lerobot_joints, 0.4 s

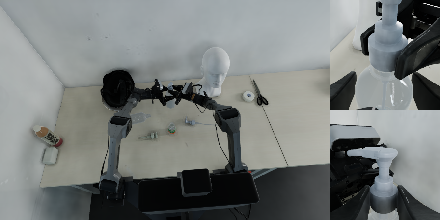R joints 10 132 -82 -58 -63 37, 514 -35 176, 51 86 0, 86 -51 -1, 30. L joints -15 142 -112 -81 55 107, 516 -29 130, 23 -90 -36, -97 -24 -1, 63. Camera -161 33 1050, 52 -2 -85, -7 -100 -2
{"right_j1.pos": 10.4, "right_j2.pos": 131.5, "right_j3.pos": -82.0, "right_j4.pos": -57.7, "right_j5.pos": -63.5, "right_j6.pos": 37.3, "right_grip.pos": 30, "left_j1.pos": -14.8, "left_j2.pos": 142.2, "left_j3.pos": -111.8, "left_j4.pos": -81.5, "left_j5.pos": 55.4, "left_j6.pos": 107.4, "left_grip.pos": 64}

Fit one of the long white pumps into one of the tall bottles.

{"right_j1.pos": 10.3, "right_j2.pos": 132.8, "right_j3.pos": -82.1, "right_j4.pos": -57.3, "right_j5.pos": -64.6, "right_j6.pos": 36.5, "right_grip.pos": 24, "left_j1.pos": -14.8, "left_j2.pos": 142.2, "left_j3.pos": -111.8, "left_j4.pos": -81.5, "left_j5.pos": 55.4, "left_j6.pos": 107.4, "left_grip.pos": 59}
